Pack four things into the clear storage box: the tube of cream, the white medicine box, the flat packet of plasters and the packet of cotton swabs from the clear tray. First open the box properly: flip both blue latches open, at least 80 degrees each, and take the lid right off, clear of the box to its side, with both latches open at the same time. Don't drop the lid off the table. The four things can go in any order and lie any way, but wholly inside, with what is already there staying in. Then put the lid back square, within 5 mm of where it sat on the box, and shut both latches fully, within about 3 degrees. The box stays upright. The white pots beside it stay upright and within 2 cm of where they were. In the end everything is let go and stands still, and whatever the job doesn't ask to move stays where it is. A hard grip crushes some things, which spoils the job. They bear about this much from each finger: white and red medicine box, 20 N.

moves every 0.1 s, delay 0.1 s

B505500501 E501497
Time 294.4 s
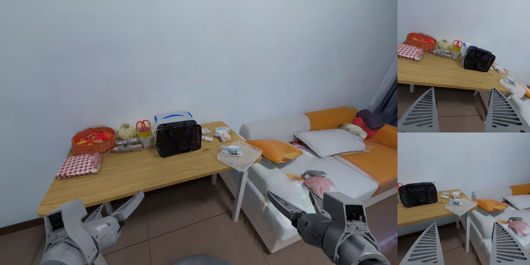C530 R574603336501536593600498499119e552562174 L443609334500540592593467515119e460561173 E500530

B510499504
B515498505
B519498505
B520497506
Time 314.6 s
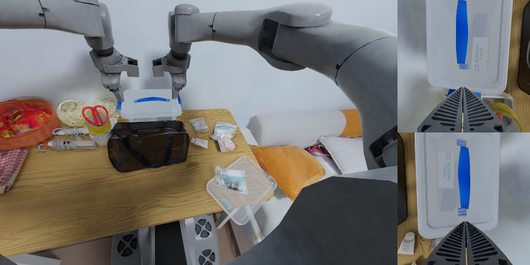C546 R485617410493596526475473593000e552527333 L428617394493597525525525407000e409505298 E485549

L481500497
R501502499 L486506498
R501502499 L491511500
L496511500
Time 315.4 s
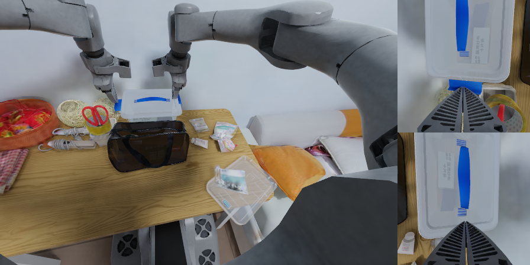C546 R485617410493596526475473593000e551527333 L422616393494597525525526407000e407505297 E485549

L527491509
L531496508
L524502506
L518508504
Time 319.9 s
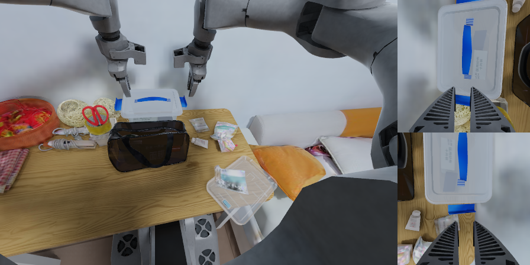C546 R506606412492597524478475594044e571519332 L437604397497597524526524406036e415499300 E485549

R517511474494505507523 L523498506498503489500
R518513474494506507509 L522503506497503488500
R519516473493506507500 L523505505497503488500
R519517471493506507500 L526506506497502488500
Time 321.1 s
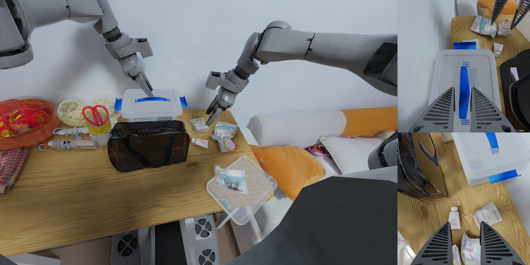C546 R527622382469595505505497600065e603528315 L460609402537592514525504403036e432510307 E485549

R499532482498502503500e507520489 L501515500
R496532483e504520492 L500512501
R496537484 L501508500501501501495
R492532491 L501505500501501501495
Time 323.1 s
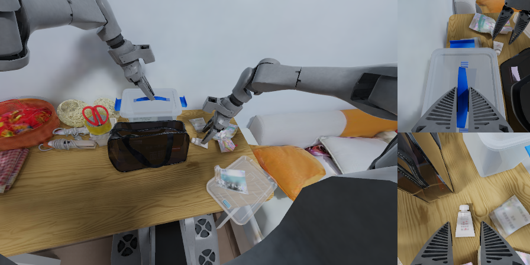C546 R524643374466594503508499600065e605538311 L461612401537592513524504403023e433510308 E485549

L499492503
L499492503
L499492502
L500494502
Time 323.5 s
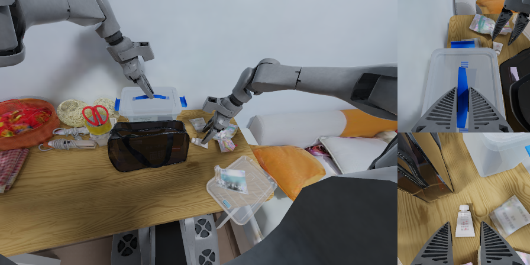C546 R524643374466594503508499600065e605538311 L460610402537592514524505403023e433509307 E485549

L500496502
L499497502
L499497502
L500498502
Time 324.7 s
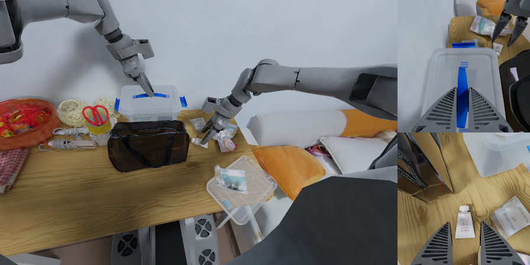C546 R523645374466594503508500600065e604539311 L461609402537592514525505403023e432508307 E485549

R492522501
R494520501
R495517500
R498509500501500500495
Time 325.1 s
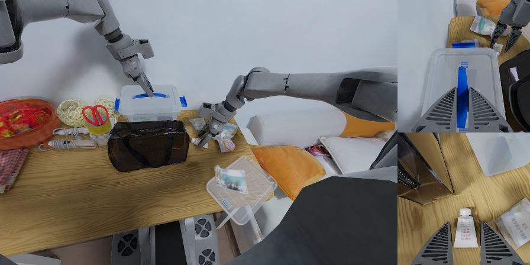C546 R520652374466594502506501600065e601542313 L461609402537592514525505403023e432508307 E485549

R500504500501500500495
R500501500500500500492
R500500501500500500492
R500499501500500500492
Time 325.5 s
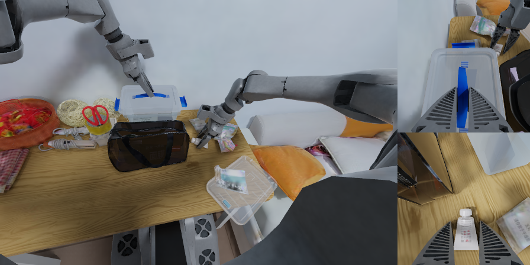C546 R520654374466594502506500600054e600543313 L461609402537592514525505403023e432508307 E485549

R500499501500500500492
R500500500500500500492
R500500500500500500492
R500500501500500500492
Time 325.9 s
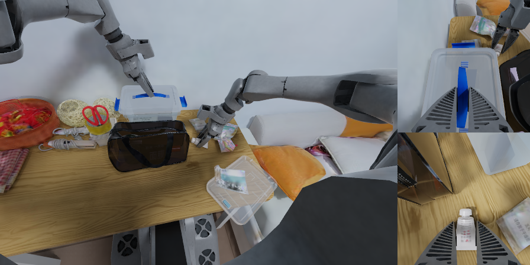C546 R520654374466594502506500600042e600543313 L461609402537592514525505403023e432508307 E485549

R500500501500500500492
R500500501500500500495
R500500500500500500495
R502495500500500500506
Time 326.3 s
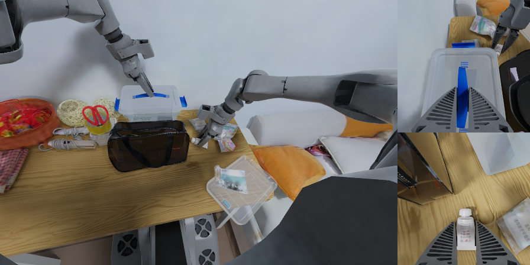C546 R520654374465594502506500600041e601543313 L461609402537592514525505403023e432508307 E485549

R504490500
R507482502
R509476503
R507483504
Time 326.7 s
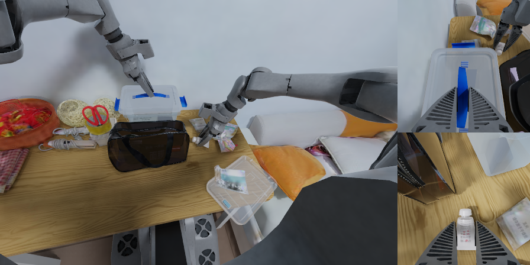C546 R521648372465594501506501600041e602541312 L461609402537592514525505403023e432508307 E485549

R504493505
R502498503
R501499503
R502499503
R502499503
R501499502
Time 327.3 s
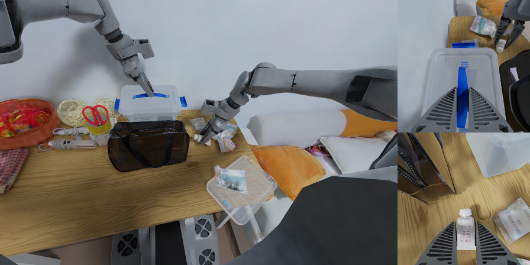C546 R522646373465594502506500600041e604540312 L461609402537592514525505403023e432508307 E485549

hold
hold
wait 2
R498478507502499499500 L496479498
R496456514504497499500 L493456496
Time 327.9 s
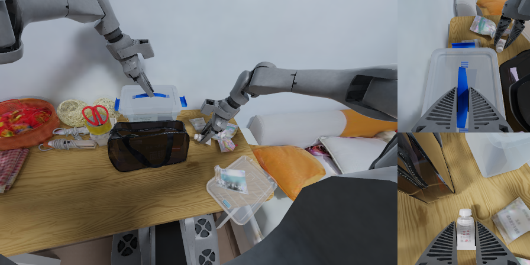C546 R522645373466594502506500600041e603539312 L461608402537592513524504403023e431506307 E485549

R490447526507496500500 L476452491501499500500
R487451531508496501500 L464461485501497500500
R484461529507496501500 L459478484501496500500
R484470527506496501500e490497509 L462489486501497500500
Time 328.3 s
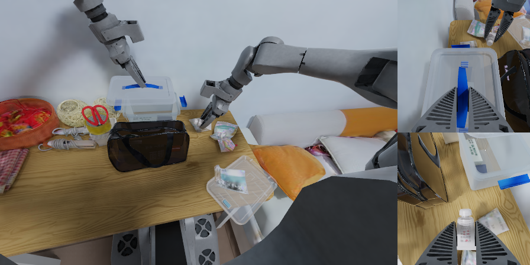C547 R518625384466593510500490599041e602533315 L450593395536592514526504404023e417496300 E485549

R484474526506496501500e490500509 L464495485500497500500
R490490511503498501500 L477496491
R486490511503497501500 L477497492501497500500
R480485517505496501500 L471498488
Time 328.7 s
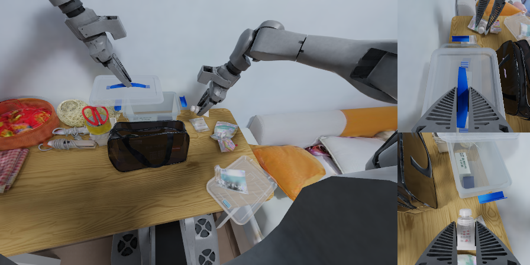C547 R514617392465592515497483599041e599531318 L440592390536592515529504404023e407493294 E485549

R474480522507496501500 L465498485501497500500
R482486514505497501500 L477497492e489492488
R478490511503498501500 L477497492501498500500e491492489
R470491513503498501500 L474493491
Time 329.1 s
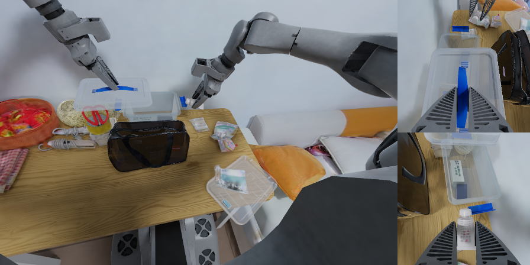C547 R506612398463591519493477597041e594530322 L429593384535592515532504405023e400492288 E485549

R464490514503498501500 L469495487501498499500
R477494509 L479497491
R476497507502499500500 L479497490501498500500
R469499507 L473498486
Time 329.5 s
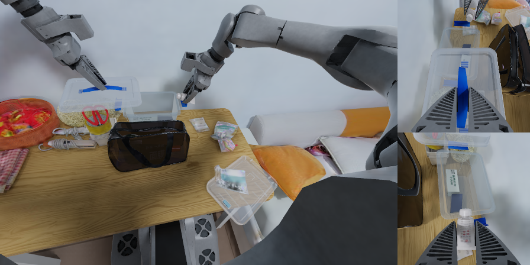C547 R496609402463590521492474596041e586530326 L419592380535592517534504406023e395491283 E485549

R461499506502499500500e469509510 L467498486501498500500
R474501502e479509506 L479497491
R475509496 L479497490501498499500
R470507501500499500500 L473498487500498500500
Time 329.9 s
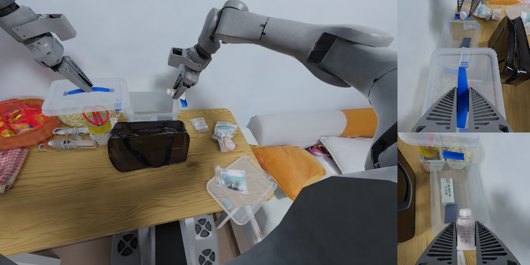C547 R484608405463590523491472596041e576532329 L409592375535592518537504407023e390491277 E485549

R462504502 L467499484500498500500e492496486
R474503501501499501500 L479497491
R473503501 L480493494502498499500
R468504503501499500500 L475496489
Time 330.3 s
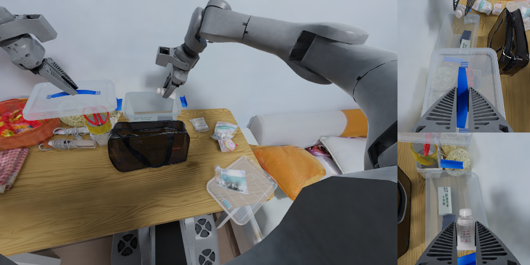C547 R473608406462589524490470595041e566533331 L399592370534592518539504408023e387490273 E485549

R461504502502498500500 L468498485501498500500
R474504500 L479498491
R473505500 L485497495
R467505503501499501500 L484498496
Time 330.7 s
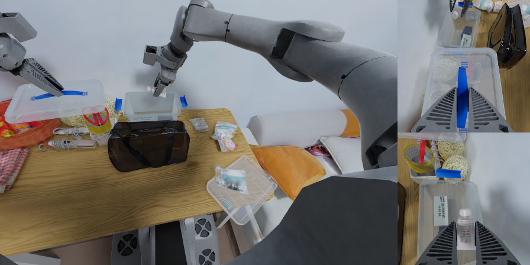C547 R461609408462589525489468594041e556534331 L390592365534592519541504409023e385491270 E485549

R459506500502498501500e464510495 L481499496e503497504
R473505499 L488501498e504496505
R481520495 L494493505
R483531499 L494495502
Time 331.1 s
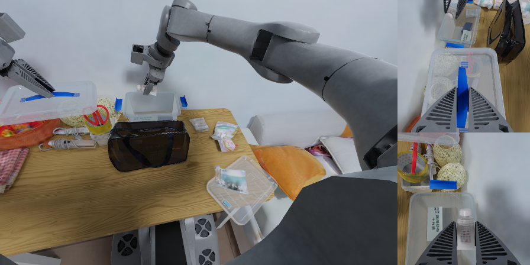C547 R451611409461588527489466593041e545537330 L384592364533592519541504409023e386491270 E485549

R483531498 L493498499
R490534497 L494500499
R496538498 L495500499
R498536497 L497500500e504496504
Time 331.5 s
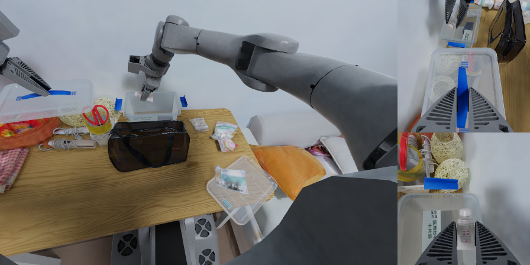C547 R447623410461588527489466593041e539542327 L381592363534592520541504409023e386491271 E485549

R498537497 L498499500e505495505
R498539498 L498494505
R498535497 L499495504
R497534496 L500498502
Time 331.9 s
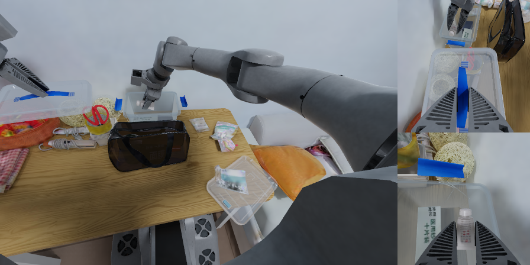C547 R447636410461588527489467594041e534548323 L380592363534592519541504409023e387490272 E485549

R497536496 L501498502
R498530495 L501498502
R497522494 L501498502e505495504
R497513496500499501514 L500499502e505495504
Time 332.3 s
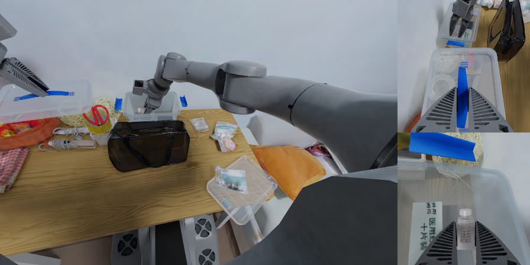C547 R447645411461588527489466594041e528552319 L381593362534592519541503409023e387490272 E485549

R498508496500499500509 L500494505
R499504497
R499504497 L498503497
R499504497 L499502498
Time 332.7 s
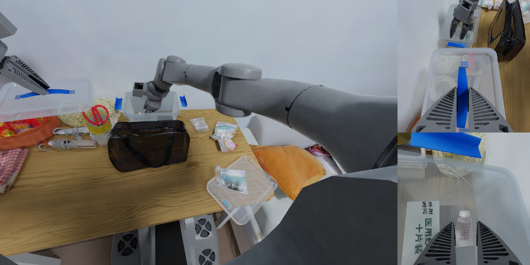C547 R447647410460588527488466593049e527553318 L380592363534592519541504409023e388489273 E485549

R499504497
R499495498
R500486498
R502473500
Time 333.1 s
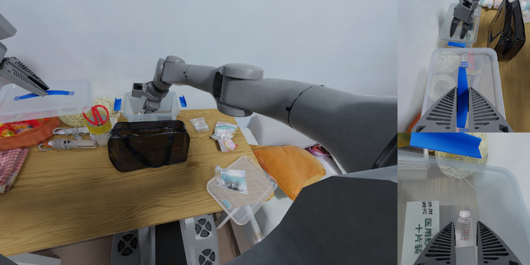C547 R446646409460588526487467593049e529552319 L381592363534592520541504409023e388489273 E485549

R503464502
R502471503
R503470501e514494508
R503465497e516492508 Le505495505
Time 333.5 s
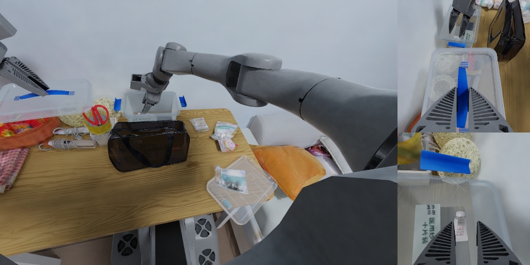C547 R446634409460588527487466593049e537548324 L381592363534592520541505409023e388488273 E485549

R506472497 Le506495505
R506469499 L500496504
R505465499
R504467498 L498504496
